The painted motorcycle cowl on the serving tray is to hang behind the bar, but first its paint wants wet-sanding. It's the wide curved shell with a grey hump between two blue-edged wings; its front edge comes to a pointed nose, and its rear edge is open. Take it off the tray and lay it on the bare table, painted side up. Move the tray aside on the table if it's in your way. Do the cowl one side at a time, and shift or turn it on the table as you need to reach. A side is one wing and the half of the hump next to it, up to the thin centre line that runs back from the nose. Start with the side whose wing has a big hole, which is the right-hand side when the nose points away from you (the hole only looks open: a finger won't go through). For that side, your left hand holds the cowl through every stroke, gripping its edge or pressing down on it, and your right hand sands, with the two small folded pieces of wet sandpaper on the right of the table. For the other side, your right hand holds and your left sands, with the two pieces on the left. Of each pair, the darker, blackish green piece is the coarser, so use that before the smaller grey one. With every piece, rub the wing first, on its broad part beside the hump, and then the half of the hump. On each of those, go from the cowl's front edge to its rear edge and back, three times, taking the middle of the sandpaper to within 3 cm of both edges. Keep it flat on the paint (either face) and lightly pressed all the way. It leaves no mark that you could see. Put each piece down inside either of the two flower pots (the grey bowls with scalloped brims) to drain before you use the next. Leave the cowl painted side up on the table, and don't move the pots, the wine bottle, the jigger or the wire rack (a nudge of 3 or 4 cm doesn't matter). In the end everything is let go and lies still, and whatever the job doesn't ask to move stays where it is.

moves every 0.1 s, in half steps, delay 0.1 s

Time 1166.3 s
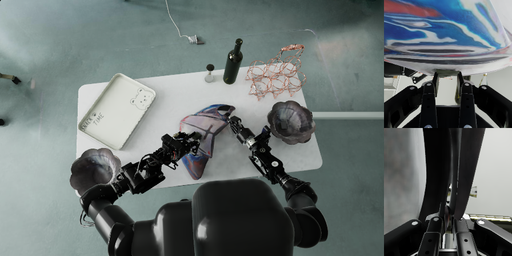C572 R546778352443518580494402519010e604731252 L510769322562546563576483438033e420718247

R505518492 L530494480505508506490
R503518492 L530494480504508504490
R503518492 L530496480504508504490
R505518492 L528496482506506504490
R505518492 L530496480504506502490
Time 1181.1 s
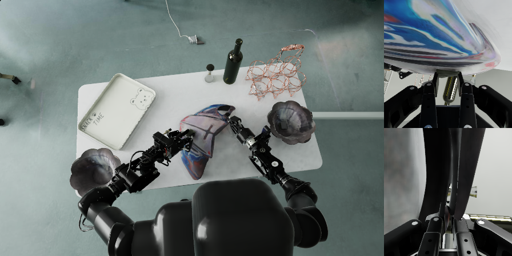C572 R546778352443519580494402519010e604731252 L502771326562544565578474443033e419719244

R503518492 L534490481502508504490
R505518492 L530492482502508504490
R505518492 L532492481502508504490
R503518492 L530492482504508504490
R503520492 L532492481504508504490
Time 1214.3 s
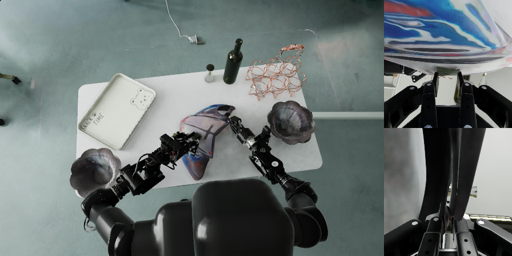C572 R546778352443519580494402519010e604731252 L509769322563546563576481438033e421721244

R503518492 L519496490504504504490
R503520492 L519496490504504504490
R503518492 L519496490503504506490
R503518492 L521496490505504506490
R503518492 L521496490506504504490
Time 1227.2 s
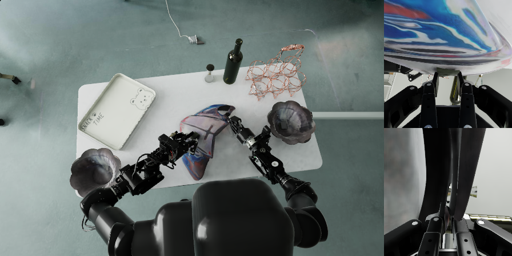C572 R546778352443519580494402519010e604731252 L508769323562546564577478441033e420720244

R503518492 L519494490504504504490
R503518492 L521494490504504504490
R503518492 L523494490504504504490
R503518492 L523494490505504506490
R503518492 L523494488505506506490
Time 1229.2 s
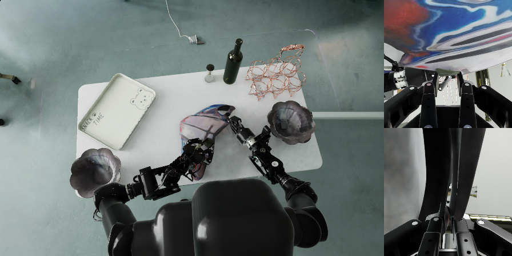C572 R546778352443519580494402519010e604731252 L523767314555551566572511431033e429724250

R503518492 L506504497
R503518492 L502504498
R503518492
R503518492 L498504502
R503518492 L498504502
R503518492 L498504502
R503518492 L498504502
R503518492 L498504502
R503518492 L496504502
R503518492 L496504502
R503518492 L498502502
R503518492 L498502502
R503518492 L496504502
R503518492 L498502502
R503518492 L490502505500496496490
R503518492 L483502509499494494490
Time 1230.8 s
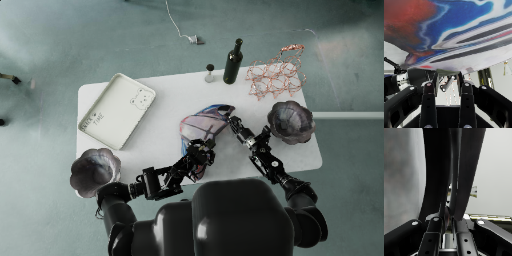C572 R546778352443519580494402519010e604731252 L525767313555552565571512431033e431724251

R503518492 L477504512497492492490
R503518492 L472504518495492490490
R503518492 L468504519497494490490
R503518492 L466504521499492494490
R503518492 L466504521498492498490
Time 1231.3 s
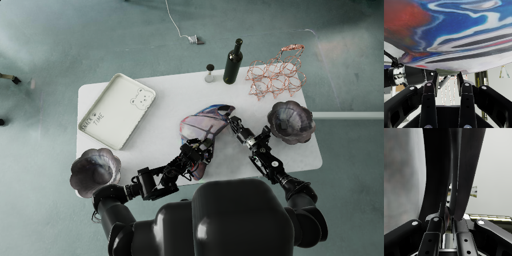C572 R546778352443519580494402519010e604731252 L522767315558549565573503432033e428724248

R503518492 L468504519496494498490
R503518492 L468504519496492498490
R503518492 L468506521496492498490
R503518492 L468506521496492496490
R503518492 L464508523496492496490
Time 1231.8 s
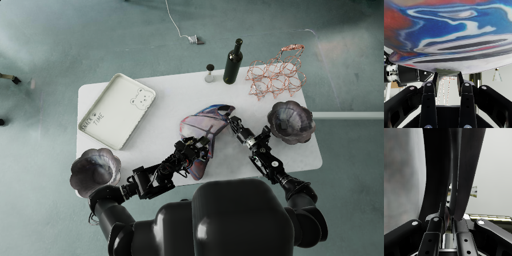C572 R546778352443519580494402519010e604731252 L518767317559549565575497434033e425722247

R503518492 L464508521496492498490
R503518492 L464508521496492498490
R503518492 L468508517496492496490
R503518492 L466508519496492496490
R503518492 L468508517496492496490
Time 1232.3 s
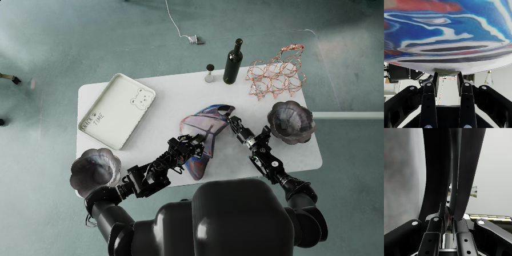C572 R546778352443519580494402519010e604731252 L513768320559548565577490437033e423721246

R503518492 L466510519498492498490
R503518492 L468510517498492496490
R503518492 L466512519496492496490
R503518492 L466512517496492498490
R503518492 L464512517498492498490
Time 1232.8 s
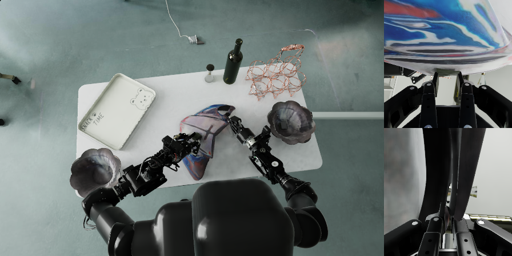C572 R546778352443519580494402519010e604731252 L509769322560546566578483440033e421721244

R503518492 L466512517500492498490
R503518492 L466512517500490500490
R503518492 L466512517498490500490
R503518492 L464512517498492498490
R503518492 L464514517500492496490
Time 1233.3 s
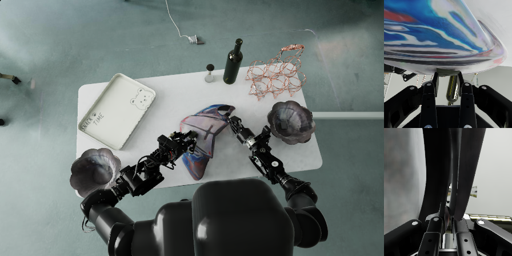C572 R546778352443519580494402519010e604731252 L504770325559544568580480444033e420721243

R503518492 L467514515500490496490
R503518492 L469512513498490496490
R503518492 L471514514498492496490
R503518492 L469514515497492494490
R503518492 L467516515497492492490
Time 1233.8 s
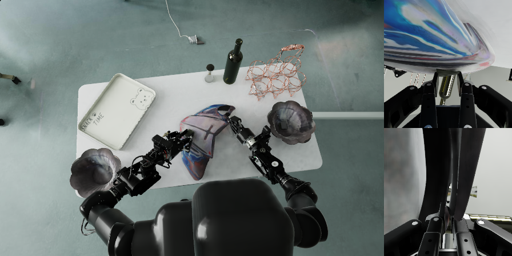C572 R546778352443519580494402519010e604731252 L500772327559541570581474448033e420721241

R503520492 L469516513495492490490
R503518492 L469516513493490487490
R503518492 L471516514493490485490
R503518492 L473518512491492483490
R503518492 L473518512491494485490
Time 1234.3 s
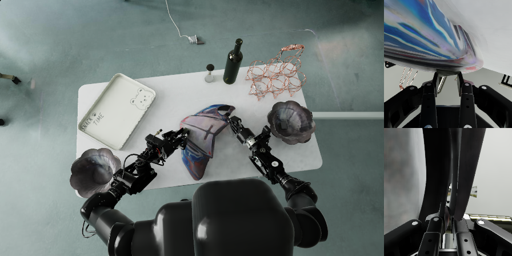C572 R546778352443519580494402519010e604731252 L495774330560536571579460453033e420722240

R503518492 L473520510493494489490
R503518492 L479516508495494492490
R503518492 L481514506493494487490
R503518492 L481514506489496483490
R503518492 L479514506490498481490
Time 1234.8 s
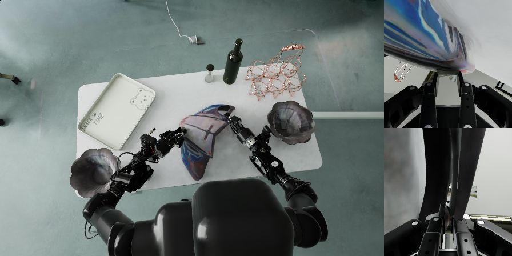C572 R546778352443519580494402519010e604731252 L492776331563532571574447458033e422723240

R503518492 L485512507495498490490
R503518492 L492510505
R503518492 L498508502
R503518492 L498506502
R503518492 L498504502
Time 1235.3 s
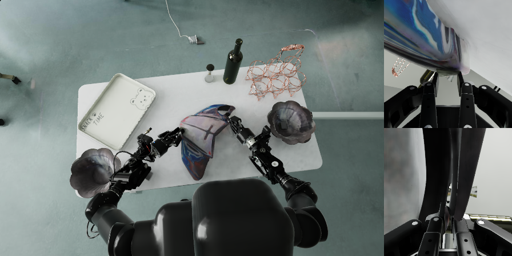C572 R546778352443519580494402519010e604731252 L490777332565529570570440460033e423724240

R503518492 L498504502
R503518492 L498504502
R503518492 L498504502
R503520492 L498504502
R503518492 L498504502
R503518492 L498504502
R503518492 L498504502
R503518492 L498504502
R503518492 L498504502
R503518492 L498504502
R503518492 L498504502
R503518492 L498504502
R503518492 L500504500
R503518492 L500504500
R503518492 L498504502
R503518492 L498504502
R503518492 L500504500
R503518492 L500504500
R503518492 L498504502
R503518492 L498504502
R503518492 L500504500
R503518492 L500504500
R503518492 L498504502
R503518492 L498504502
R503518492 L498504500
R503518492 L500504500
R503518492 L504498498500502502490
R503518492 L508492495500506500490
R503518492 L513488493503508508490
R503518492 L519484492509508515490
R503520492 L525480490511508517490
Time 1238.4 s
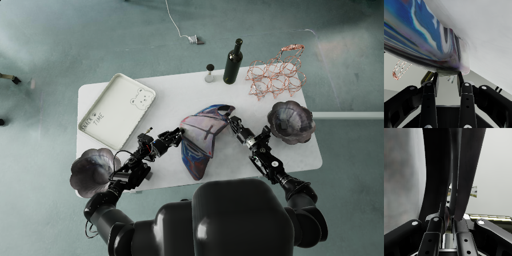C572 R546778352443519580494402519010e604731252 L490777331565532569572444458033e422723240

R503518490 L527480490511506517490
R503518490 L525482490509506517490
R503518492 L525484488509506517490
R503518492 L523486488507506517490
R503518490 L525486488505508514490
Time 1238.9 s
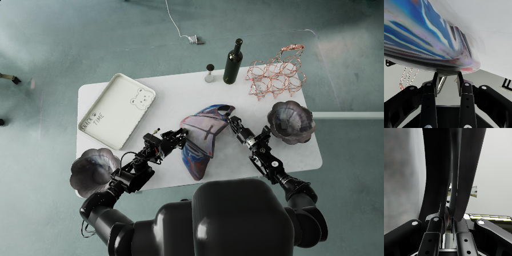C572 R546778352444519580494402519010e604731252 L495774329562537569578460452033e420721240

R503518490 L525486488503508510490
R503518492 L523488490503506510490
R503518492 L521490490503506508490
R503518490 L523490490503506506490
R503518490 L521492492503504506490
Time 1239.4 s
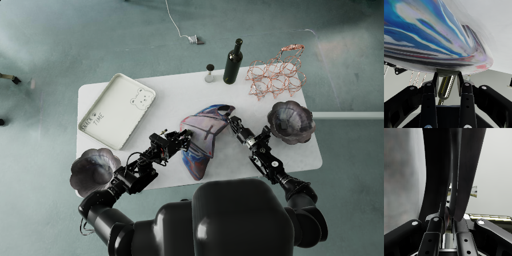C572 R546778352444519580494402519010e604731252 L500772327562542567579469447033e419720242

R503518492 L525490490501506506490
R503518492 L527490488500506504490
R503518490 L525490488502506504490
R503518490 L523492488502506504490
R503518492 L523492488502506504490
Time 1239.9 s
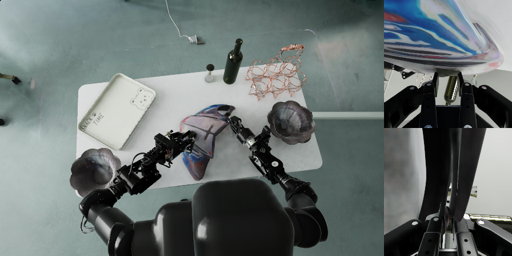C572 R546778352444519580494402519010e604731252 L504771325562544565578474444033e420720243

R503518492 L525492488502506504490
R503518490 L525492488504506504490
R503518490 L525492488504506504490
R503518492 L525492488502504504490
R503518492 L525492488504504504490
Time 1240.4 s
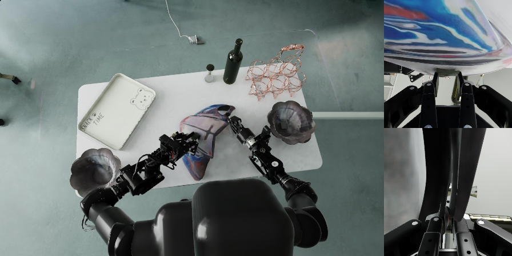C572 R546778352444519580494402519010e604731252 L508769322562546564577479440033e421720244

R503518490 L525492486504506504490
R503518490 L523494488504506504490
R503518492 L523494488505504506490
R503518492 L523494488505504506490
R503518490 L525494486506506504490
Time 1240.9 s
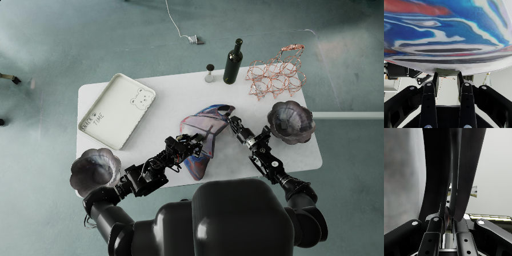C572 R546778352444519580494402519010e604731252 L513768320561547564576486437033e422721246

R503518490 L523494490506504504490
R503518492 L523494488506504504490
R503518492 L525494486506506504490
R503518490 L521496490504504502490
R503518490 L521496490502504502490
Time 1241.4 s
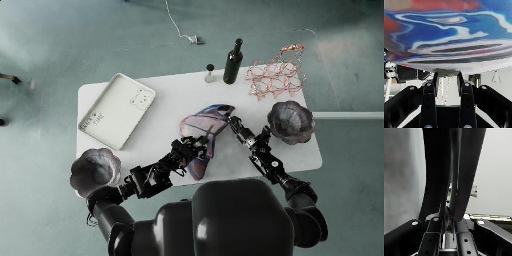C572 R546778352444519580494402519010e604731252 L518768317561547564574493434033e424722247

R503518492 L521496490502506504490
R503518492 L523496488501506506490
R503518490 L519496490503504506490
R503518490 L517496489502504504490
R503518492 L513498493505502510490
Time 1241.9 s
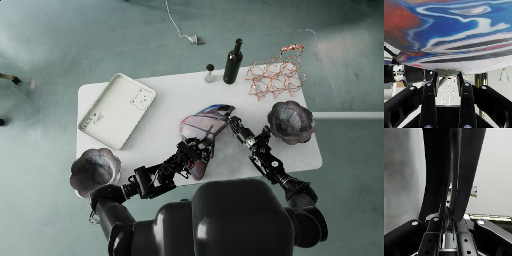C572 R546778352444519580494402519010e604731252 L522767315561548563572498431033e426723248

R503518492 L512500495509500517490
R503518490 L517500493509500517490
R503518490 L517500491507502517490
R503518492 L515502491503502508490
R503518492 L500500500500500500490
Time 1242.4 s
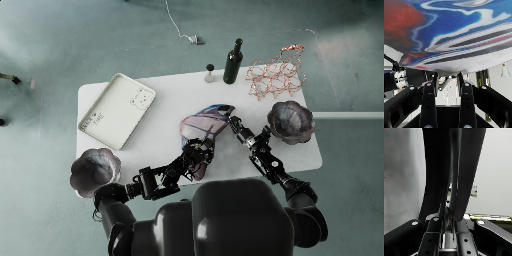C572 R546778352444519580494402519010e604731252 L523767314556551565572510431033e429724250

R503520490 L500500500500500500490
R503520490 L487500511504496504490
R503518492 L493500507
R503518492 L493500507
R503518490 L493500507
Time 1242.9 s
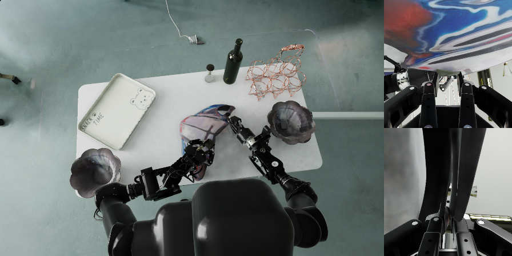C572 R546778352444519580494402519010e604731252 L524767313556551565571510431033e430724250

R503518490 L498500506e502500502
R503518492 L504502502502500504490e508504503
R503518492 L506504499e510504503
R503518490 L504504498e506502502
R503518490
R503518492
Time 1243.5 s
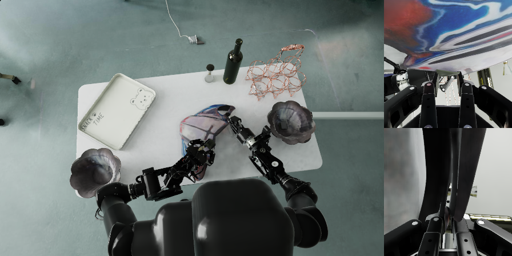C572 R546778352444519580494402519010e604731252 L525767313555552566571513431033e431725250

R503518492
R503518490
R503518490
R503518492
R503518492
R503518490
R503518490
R503518492
R503518492
R503518490
R503518490
R503518492 L494502503498498498490
R503518492 L487502507498494496490
R503518490 L481502510497494492490
R503518490 L475504514495494488490
R503518492 L470504518497494490490
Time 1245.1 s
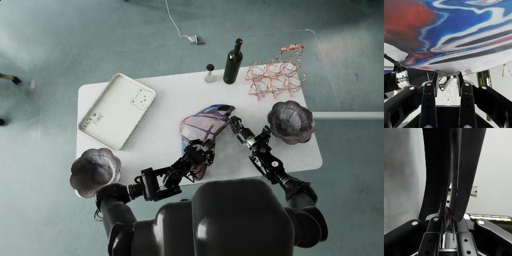C572 R546778352444519580494402519010e604731252 L524767314557550565572507431033e430724250

R503518492 L468504517499494494490
R503518490 L470504518496494496490
R503518490 L470504518496492498490
R503518492 L470506518496492498490
R503518492 L470506518494494498490
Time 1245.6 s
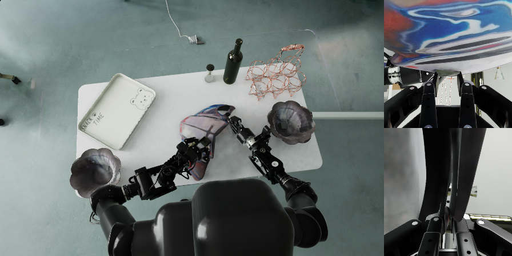C572 R546778352444519580494402519010e604731252 L520767316558548566575500434033e426723248

R503518490 L468508517494494498490
R503518490 L466508519496492496490
R503518492 L466510519496492496490
R503518492 L468510517496492496490
R503518490 L471508516496492496490
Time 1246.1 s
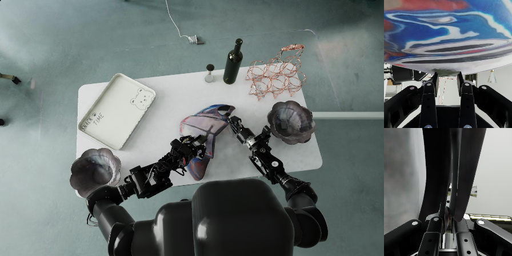C572 R546778352444519580494402519010e604731252 L515768319559548565577493436033e424722246

R503518490 L471508516494494496490
R503518492 L471510516496494496490
R503518492 L468510517496492498490
R503518490 L471510516496492496490
R503520490 L469512515496494496490
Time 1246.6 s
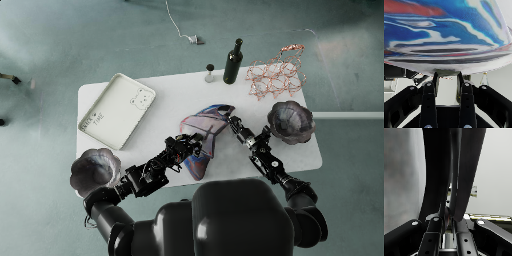C572 R546778352444519580494402519010e604731252 L511769321559547566578486440033e422721245

R503518492 L469512513498494496490
R503518492 L469512513498492498490
R503518490 L471510514498492498490
R503518490 L471512516498492498490
R503518492 L469512515498492498490
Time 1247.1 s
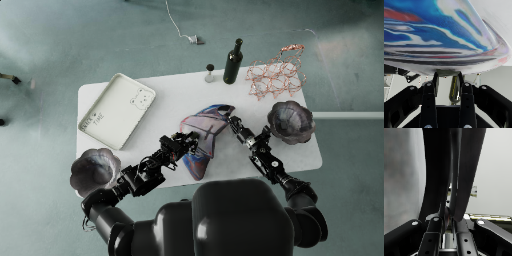C572 R546778352444519580494402519010e604731252 L506770324559545567580481443033e421721243

R503518492 L469512513500494498490
R503518490 L469512513500494496490
R503518490 L471512514498492496490
R503518492 L471514514498492496490
R503518492 L471514512499492494490
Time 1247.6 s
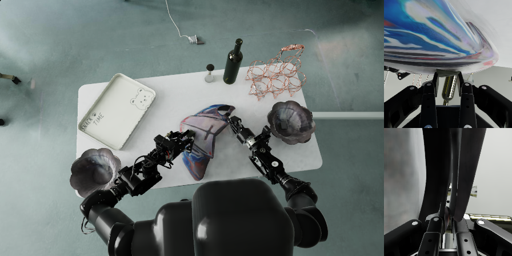C572 R546778352444519580494402519010e604731252 L502771326559542569581477446033e420721242

R503518490 L469516513497492492490
R503518490 L471516512495492492490
R503518492 L469516513495490490490
R503518492 L471516512495492488490
R503518490 L473518510493492485490
